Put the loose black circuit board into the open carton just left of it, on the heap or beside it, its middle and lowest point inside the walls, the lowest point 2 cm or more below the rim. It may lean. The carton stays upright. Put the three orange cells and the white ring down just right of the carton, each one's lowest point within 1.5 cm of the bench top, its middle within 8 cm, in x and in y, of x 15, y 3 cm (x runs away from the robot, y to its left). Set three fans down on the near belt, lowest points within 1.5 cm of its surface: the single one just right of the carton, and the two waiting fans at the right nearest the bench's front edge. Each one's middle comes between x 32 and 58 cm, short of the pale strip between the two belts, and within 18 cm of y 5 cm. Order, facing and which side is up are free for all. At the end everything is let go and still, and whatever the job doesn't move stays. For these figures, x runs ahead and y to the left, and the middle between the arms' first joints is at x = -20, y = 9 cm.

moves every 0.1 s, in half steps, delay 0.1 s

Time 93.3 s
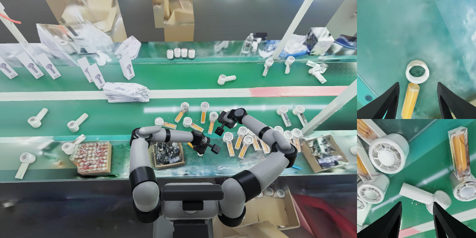C561 R577770393516597520419501559039e600680310 L538786357512599493451500413047e462694333

L498462503
L498462503
L498462503
L498462503
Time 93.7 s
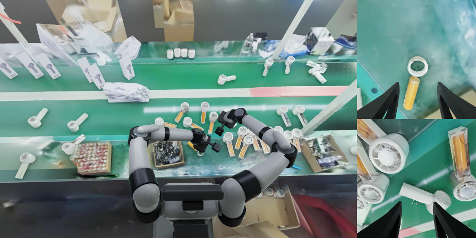C561 R577770393516597520419501559039e600680310 L538780357512599493451500413047e461690333

L499474502
L498486503
L497494500
L497494500
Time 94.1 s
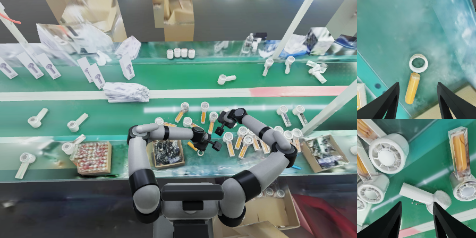C561 R577770393516597520419501559039e600680310 L538778357512599494451500413047e459688332

L497494500
L500494500
L500494500
L498494499
L500494500
L500492500
L500492500
L500494500
L499494502
L499492502
L495494504498494499500e491498499
L483492510496486495500e478502497
L463492521494474491500e457504492
L439496530494462488500e437508485
L416502536492452487500e421512476
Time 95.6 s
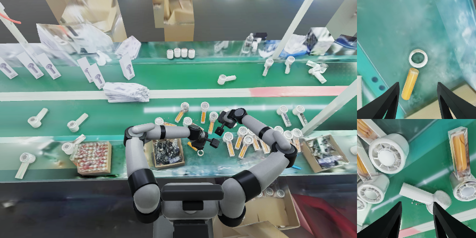C561 R577770393516597520419501559039e600680310 L532777360518598492464499407047e452689330

L395502541492444487500e411512466
L375502541494436488500e404510456
L354504536494432491500e400508444
L337504526492430494500e401504432
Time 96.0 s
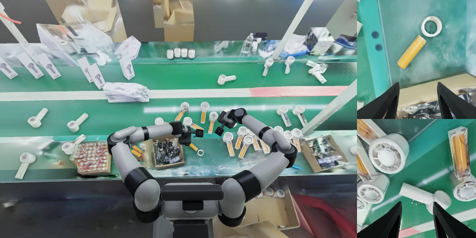C561 R577770393516597520419501559039e600680310 L510777368529596498505497400047e436690322

L323504514493428500500e405496423
L315502501495430504500e414488417
L315500484494434508500e425482412
L317496471495438511500e437476413
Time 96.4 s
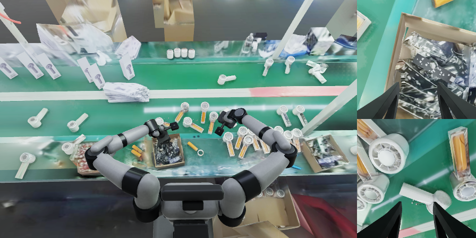C561 R577770393516597520419501559039e600680310 L475777369527596508551493414047e420689308

L332492460494444513500e450470415
L348488451492452514500e463468425
L370484452494460515500e473468434
L396484456495468514500e482472446
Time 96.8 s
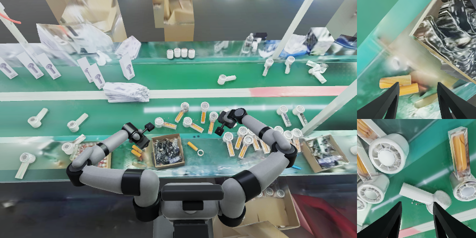C561 R577770393516597520419501559039e600680310 L445775361514598512577497437047e411684294

L425486464497476510500e489478460
L456490476498486506500e493486475
L481494489498494503500e498492489
L497496498
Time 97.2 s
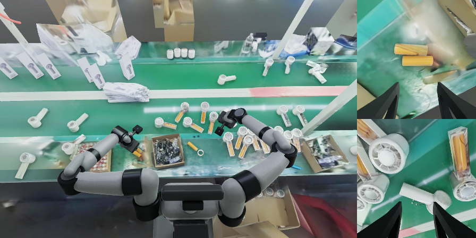C561 R577770393516597520419501559039e600680310 L435774356508599512584499446047e409681287

L500494500
L496496499
L496496499
L496496499
L496496499
L497496498
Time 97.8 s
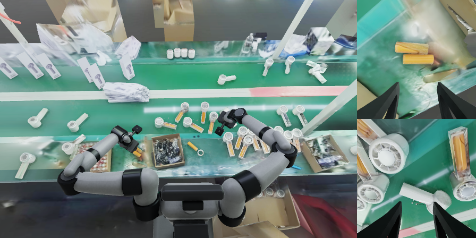C561 R577770393516597520419501559039e600680310 L434774356508599511584500446047e409680287

L497496498
hold
hold
L503510500500500500540
